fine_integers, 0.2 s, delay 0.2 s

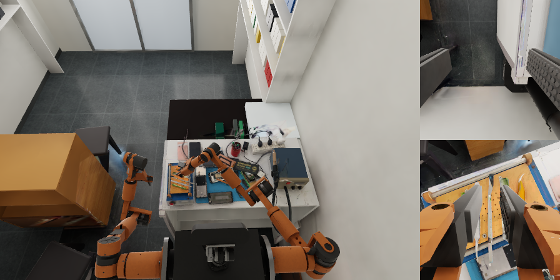R 505 180 206, 18 47 -87, 93 -36 0, 19. L 456 392 161, 1 0 -100, -1 -100 0, 72. Camera -88 42 1437, 55 -3 -83, -4 -100 2
50500,18030,20633,-22921,-15687,-6133,1853,45591,39196,16090,-31396,159,-82,7226

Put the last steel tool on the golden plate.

done
